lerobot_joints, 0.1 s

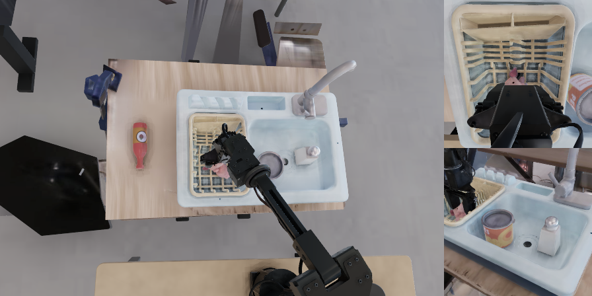R joints 26 8 19 -1 63 25, 281 131 45, 1 0 -100, 3 -100 0, 39. Camera 141 255 759, 23 -17 -96, -1 -98 18
{"j1.pos": 25.5, "j2.pos": 7.9, "j3.pos": 18.6, "j4.pos": -1.2, "j5.pos": 62.6, "j6.pos": 24.6, "grip.pos": 81}

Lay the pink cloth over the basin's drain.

{"j1.pos": 25.3, "j2.pos": 8.2, "j3.pos": 18.8, "j4.pos": -0.7, "j5.pos": 62.4, "j6.pos": 24.5, "grip.pos": 67}
